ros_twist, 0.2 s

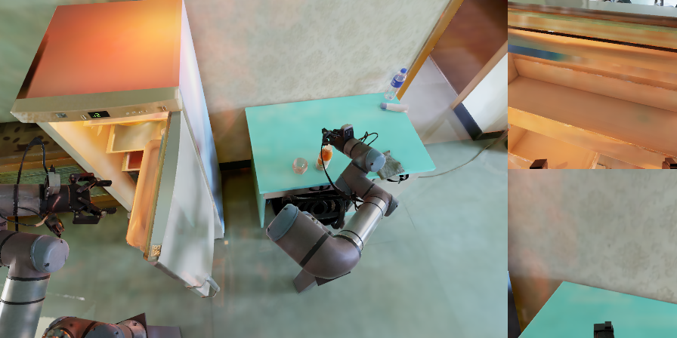R 472 -604 347, 88 9 -46, 11 -99 1, 0. L 315 223 597, 4 -79 -61, -100 -4 -2, 87. Camera -138 -43 1331, 47 -17 -86, -35 -94 0

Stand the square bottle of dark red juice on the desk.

right_twist: {linear: {x: 0.000, y: 0.000, z: 0.000}, angular: {x: 0.00, y: 0.00, z: 0.00}}
right_gripper: {position: 0.000}
left_twist: {linear: {x: -0.067, y: 0.083, z: -0.211}, angular: {x: -0.15, y: 0.04, z: -0.11}}
left_gripper: {position: 0.087}
